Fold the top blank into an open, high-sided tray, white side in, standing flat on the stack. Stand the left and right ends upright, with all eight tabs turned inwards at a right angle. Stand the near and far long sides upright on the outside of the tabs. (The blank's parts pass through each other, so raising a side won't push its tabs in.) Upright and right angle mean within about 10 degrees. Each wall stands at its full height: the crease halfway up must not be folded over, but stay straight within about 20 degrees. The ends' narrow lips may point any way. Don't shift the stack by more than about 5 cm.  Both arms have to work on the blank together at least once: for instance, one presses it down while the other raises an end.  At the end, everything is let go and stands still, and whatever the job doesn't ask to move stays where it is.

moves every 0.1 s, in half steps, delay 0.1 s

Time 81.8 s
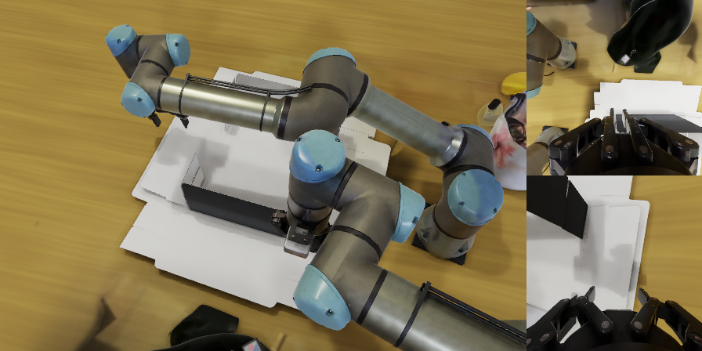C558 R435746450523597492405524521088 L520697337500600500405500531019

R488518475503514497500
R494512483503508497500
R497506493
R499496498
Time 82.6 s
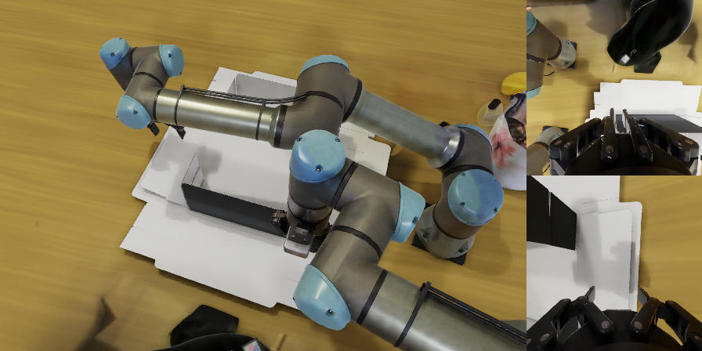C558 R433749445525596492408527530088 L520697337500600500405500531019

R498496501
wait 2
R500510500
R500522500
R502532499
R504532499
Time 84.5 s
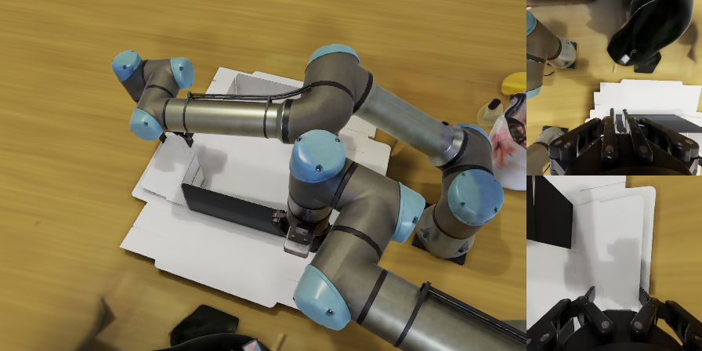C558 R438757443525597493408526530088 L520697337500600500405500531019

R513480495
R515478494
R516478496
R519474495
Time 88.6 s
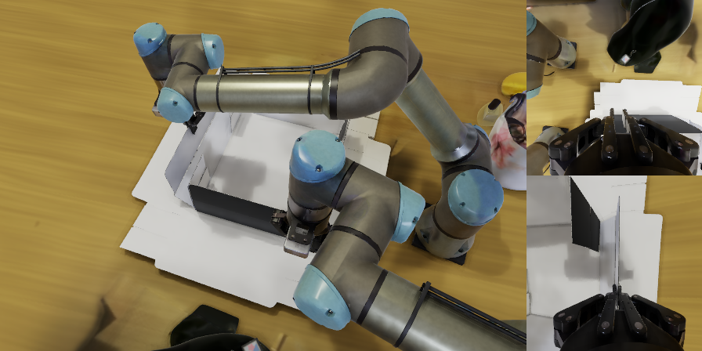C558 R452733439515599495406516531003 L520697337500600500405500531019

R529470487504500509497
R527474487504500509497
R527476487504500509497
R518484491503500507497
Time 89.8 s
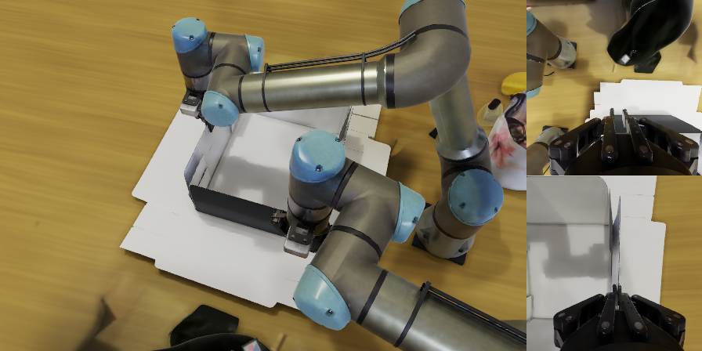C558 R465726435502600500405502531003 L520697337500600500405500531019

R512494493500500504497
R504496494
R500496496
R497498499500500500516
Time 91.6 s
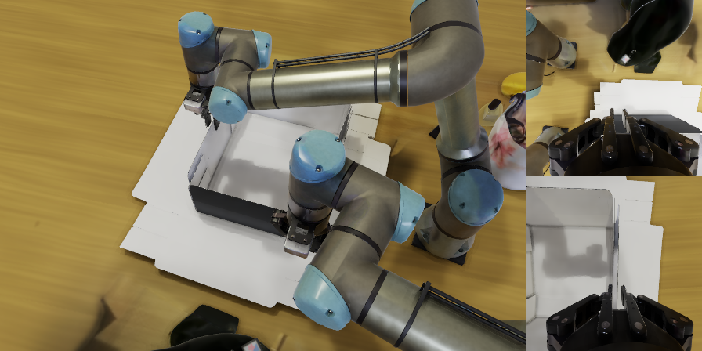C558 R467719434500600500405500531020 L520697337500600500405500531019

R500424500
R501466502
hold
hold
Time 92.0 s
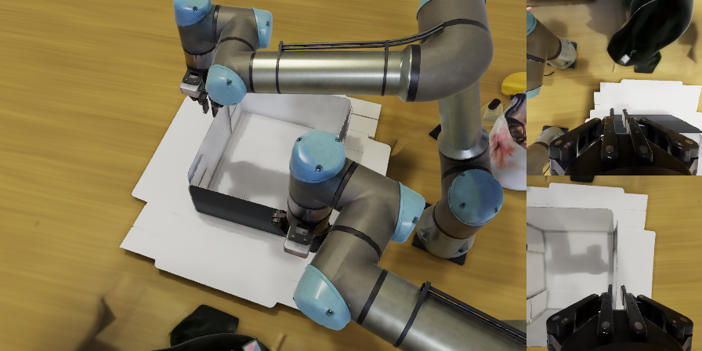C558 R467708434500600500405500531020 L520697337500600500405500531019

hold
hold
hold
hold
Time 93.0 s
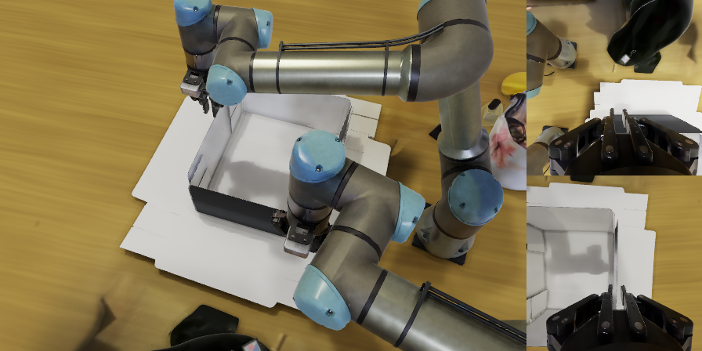C558 R467708434500600500405500531020 L520697337500600500405500531019

done
